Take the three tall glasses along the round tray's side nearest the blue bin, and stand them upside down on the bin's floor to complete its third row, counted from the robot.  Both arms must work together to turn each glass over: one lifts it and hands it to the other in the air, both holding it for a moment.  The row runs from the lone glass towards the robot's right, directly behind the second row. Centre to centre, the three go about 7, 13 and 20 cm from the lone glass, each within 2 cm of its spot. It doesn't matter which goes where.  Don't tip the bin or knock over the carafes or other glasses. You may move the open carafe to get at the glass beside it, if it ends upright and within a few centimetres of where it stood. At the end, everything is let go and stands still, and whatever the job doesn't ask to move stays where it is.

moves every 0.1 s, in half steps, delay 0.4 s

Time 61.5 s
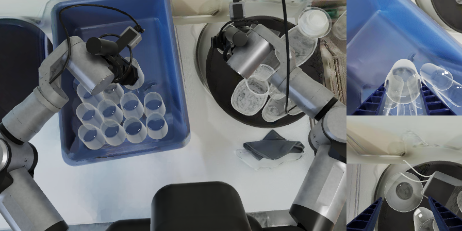C578 R543789372495582557600500510080e585718284 L468776340526591531577500436052e409718271

R499512506 L500544490e498534490
R499508504 L503526493
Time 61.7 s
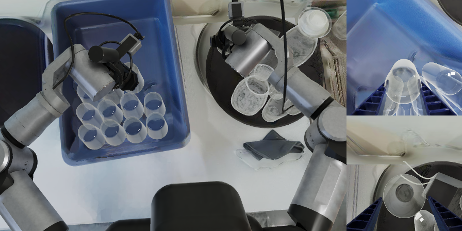C578 R543792374495582556600500510080e583719284 L467784339526591531577500436052e408721270

R499506504 L503516495
R500502502500500500460 L504508497502500500517
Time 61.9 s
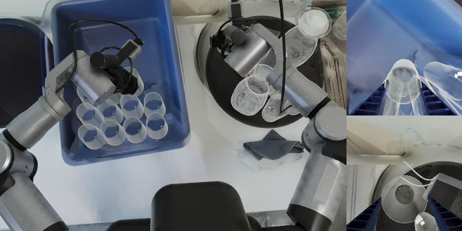C578 R543794374495582556600500510080e582720285 L466791338526591531577500436052e407725269

R498500500500500500460 L504506497500500500517
R498500500500500500460 L504504497500500500515
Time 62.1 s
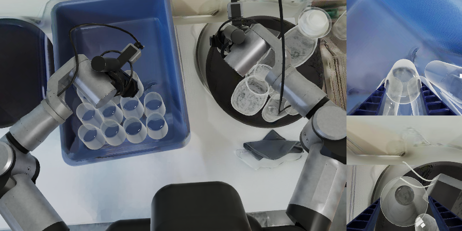C578 R543795375495582556600500509080e582721285 L466794337526592531577500436052e407728268

R500500500500500500460 L502504498
R500500500500500500460 L502504498
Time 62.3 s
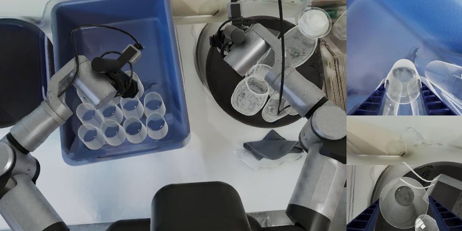C578 R543795375495582556600500509074e581721285 L466795337526591531577500436052e407728268

R498500500500500500460 L501504496
L501504496
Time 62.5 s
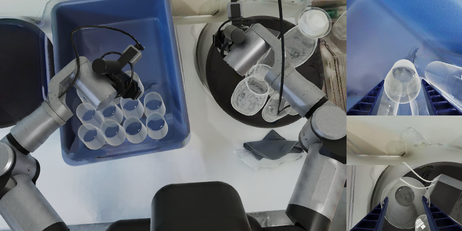C578 R543795375495582556600500509060e581721285 L466795337526591532577500436067e407729268

hold
hold
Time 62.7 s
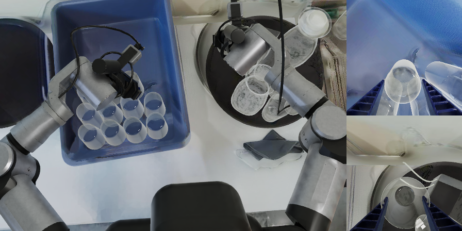C578 R543795375495582556600500509060e581721285 L466795337526591532577500436068e407729268

hold
hold
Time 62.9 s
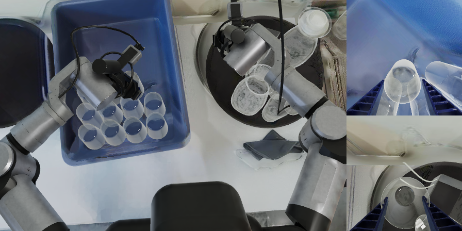C578 R543795375495582556600500509060e581721285 L467796337526591532577500436068e407729268

R498482498 L500482500500500498500
R496466499 L498464498499500494500
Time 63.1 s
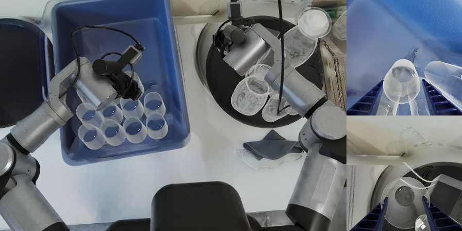C578 R543795375495582556600500509060e581721285 L467796337526591532577500436068e407729268

R488426504503500504490 L493430497495496481500
R484398503503500506490 L493408493493492469500
R478378502503500516490 L487424494491486459500
R475376498502500524490 L486452488488486451500
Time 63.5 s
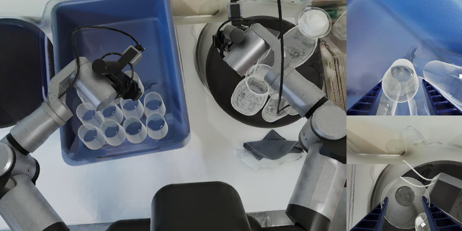C578 R543794375495583556600499509060e581720285 L467794336527591531577499436068e406728267

R472390490500502538490 L482466487486484450500
R464406479500502551490e551500476 L482464491486484450500
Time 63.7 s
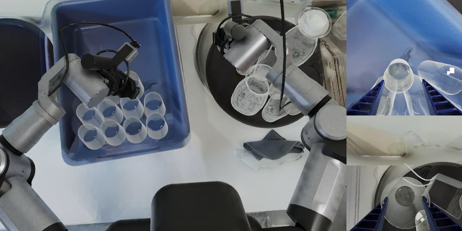C578 R542787374495583555600501509060e582717285 L467786335535589529577490437068e403726266

R458430468499504555490e558520468 L484464490486484450505e479538459
R449446460499504555490 L482464491486484450505
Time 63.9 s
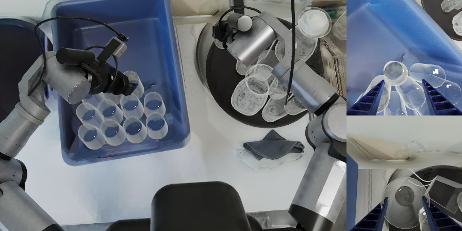C578 R540775374489583555599507509060e584712284 L467779334548583527577475441068e399725262

R439466449499502555490 L486464486486484450500
R434478442499502555490 L484466488486484450500
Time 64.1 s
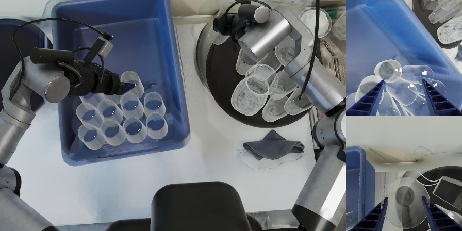C578 R536765372477580555597523508060e588710282 L466775332562574526573458447068e396728257

R429490435497502553490 L484466488488486449500
R426490431498502553490 L484466488486486450500
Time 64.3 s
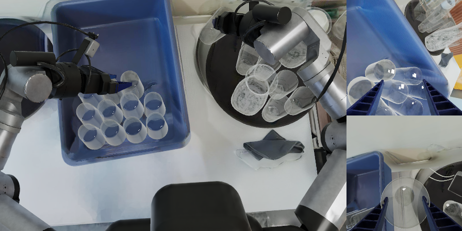C578 R532759368462575555591542505060e594712279 L464771331573563526567442453071e394731253

R426492431499502555490 L484466486485484448505
R428494431498502553490e521574454 L484464486485484448505
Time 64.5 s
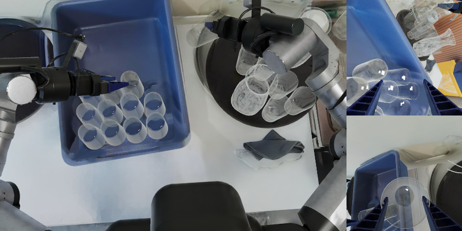C578 R525755363449566555580559504060e600715275 L463767329582550527557428460072e392735249

R428494431498502553490e509584456 L484468488486486452500
R424488429497502557490 L486466490488486453500
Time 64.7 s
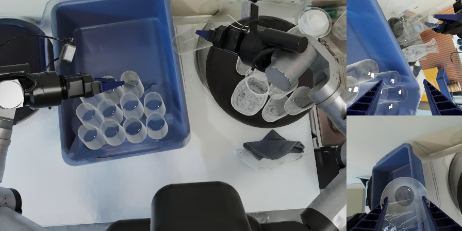C578 R517755356437556555567574502060e605720270 L462763328589535529544417466072e392740245

R428490433497502553490 L489476492490490465500
R431492434498502551490 L493486493494494479500
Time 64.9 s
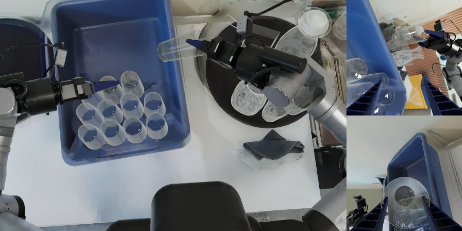C578 R510754350428543555552586501060e608726266 L461759326593519532528408473075e392745241

R452490453500502538490 L496488499498498490500
R471492470498502525490 L498496500
